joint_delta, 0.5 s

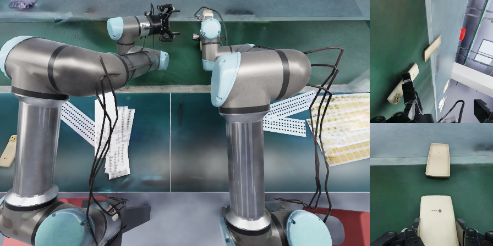R joints 96 -32 73 -170 -95 -173, 890 -101 18, 65 -3 -76, -4 -100 0, 55. L joints 74 -33 74 -197 -128 82, 845 35 157, 53 -79 -32, 50 -2 87, 87. Camera 76 0 769, 39 1 -92, 1 -100 -1

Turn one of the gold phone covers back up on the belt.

R501503499501500500533 L500500500500500500501
